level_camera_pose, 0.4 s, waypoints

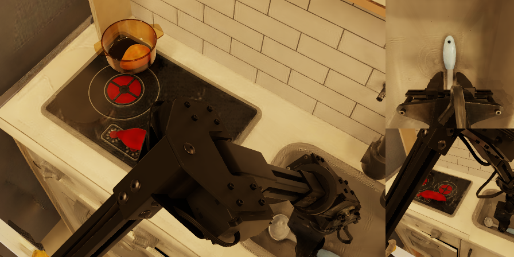R 161 670 219, 1 100 1, -53 1 -85, 19. Camera 689, 0 86 52, 100 0 0
R540668305501600501447501415019

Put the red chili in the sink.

R539665305500600501447501415020
